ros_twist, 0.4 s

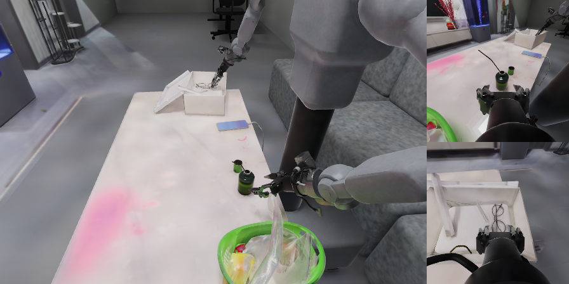R 300 -732 73, 54 -8 -84, -14 -99 1, 61. L 195 140 87, 50 -62 -61, -78 -63 0, 87. Camera 396 708 713, -6 -79 -61, -100 7 0

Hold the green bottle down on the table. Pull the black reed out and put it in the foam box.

right_twist: {linear: {x: 0.001, y: 0.003, z: 0.011}, angular: {x: 0.00, y: 0.00, z: 0.00}}
right_gripper: {position: 0.064}
left_twist: {linear: {x: 0.000, y: 0.000, z: 0.000}, angular: {x: 0.00, y: 0.00, z: 0.00}}
left_gripper: {position: 0.088}
